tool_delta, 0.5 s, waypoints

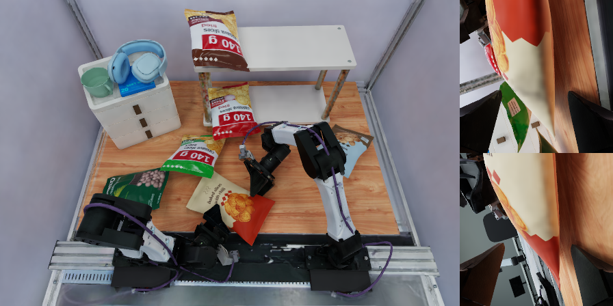R 71 903 365, -68 39 -62, 29 92 26, 83. L -65 905 291, 54 39 75, -29 92 -27, 82. Camera 953, -2 86 51, 100 2 0

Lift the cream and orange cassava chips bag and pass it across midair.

R505471517502501502501 L509494503499504495501
